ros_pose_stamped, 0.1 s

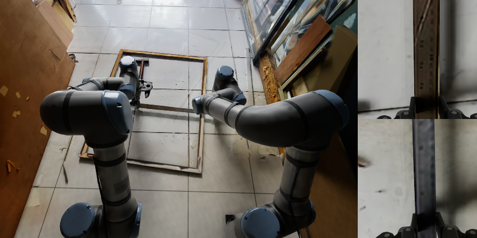R 587 -218 29, 0 0 -100, -100 9 0, 26. L 627 210 31, 0 0 -100, -100 9 0, 32. Camera -108 -19 1023, 55 0 -84, 2 -100 2
right_pose: {position: {x: 0.5869, y: -0.2180, z: 0.0292}, orientation: {x: 0.674, y: -0.739, z: 0.000, w: 0.001}}
right_gripper: {position: 0.0260}
left_pose: {position: {x: 0.6271, y: 0.2103, z: 0.0315}, orientation: {x: -0.674, y: 0.739, z: 0.001, w: 0.001}}
left_gripper: {position: 0.0319}

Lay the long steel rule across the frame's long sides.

right_pose: {position: {x: 0.5867, y: -0.2181, z: 0.0288}, orientation: {x: 0.674, y: -0.739, z: 0.000, w: 0.001}}
right_gripper: {position: 0.0061}
left_pose: {position: {x: 0.6271, y: 0.2102, z: 0.0314}, orientation: {x: -0.673, y: 0.739, z: 0.001, w: 0.002}}
left_gripper: {position: 0.0060}
